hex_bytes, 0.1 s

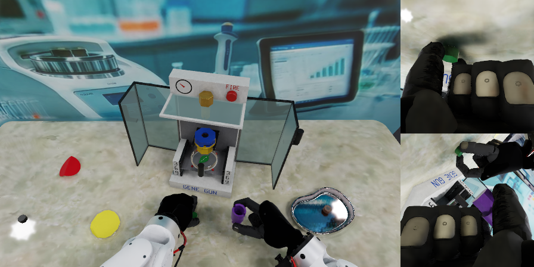R 93 603 290, -98 16 9, -10 -2 -100, 23, tips -33 -108 211, -35 -153 209, -15 -109 143, -2 -110 132, 8 -111 124. L -16 701 348, 58 79 20, -32 0 95, 18, tips -22 114 208, -23 152 206, -10 112 139, 3 112 130, 13 114 120. Camera 715, 0 72 70, 100 0 0

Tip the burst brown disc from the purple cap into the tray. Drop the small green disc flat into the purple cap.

800800800800800800ED58008008008008008008008008008008008008008008007CD8017C0800800800FE2800800800800800800800800800800800800800800800
